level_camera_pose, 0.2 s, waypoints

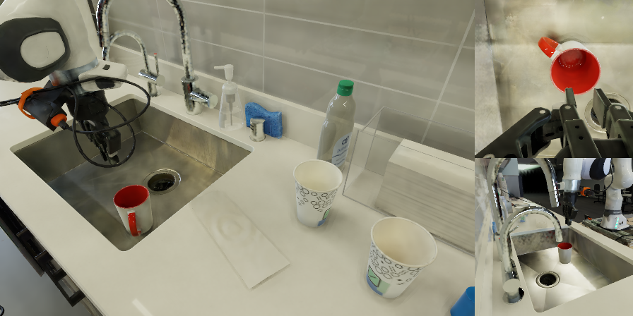R -299 420 546, 3 100 -1, -76 3 65, 20. Camera 500, -2 62 78, 100 4 0
R425605386503600499424503565020

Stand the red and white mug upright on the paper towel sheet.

R422617394500600501423500564042
